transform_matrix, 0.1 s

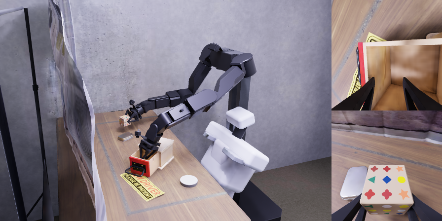R 637 -174 83, 86 36 -36, 38 -92 0, 54. L 665 366 85, 43 0 -90, -71 -61 -34, 44. Camera 1020 1693 841, -31 -88 -34, -94 34 0
right matrix: 0.332 0.381 0.863 0.637 0.136 -0.925 0.356 -0.174 0.933 0.000 -0.359 0.083; gripper: 0.054
left matrix: 0.556 -0.713 0.427 0.665 -0.789 -0.615 0.000 0.366 0.263 -0.337 -0.904 0.085; gripper: 0.044

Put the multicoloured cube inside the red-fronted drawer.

right matrix: 0.315 0.379 0.870 0.637 0.131 -0.926 0.355 -0.180 0.940 0.002 -0.342 0.090; gripper: 0.043
left matrix: 0.557 -0.720 0.414 0.662 -0.790 -0.613 -0.004 0.363 0.257 -0.325 -0.910 0.080; gripper: 0.046
